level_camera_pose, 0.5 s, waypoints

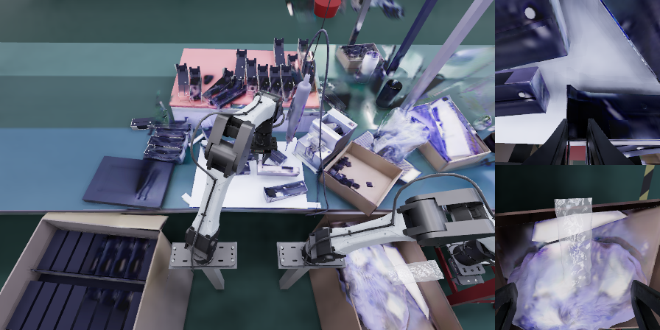R 646 833 178, 12 99 1, 9 0 -100, 97. L 58 778 522, -4 97 -24, 100 4 0, 18. Camera 843, 1 84 54, 100 -1 0
R662708294512599501509500400097 L514694381496597476600504500018

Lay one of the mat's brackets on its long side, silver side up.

R662708294512599501509500400098 L517694380500596474600501501004
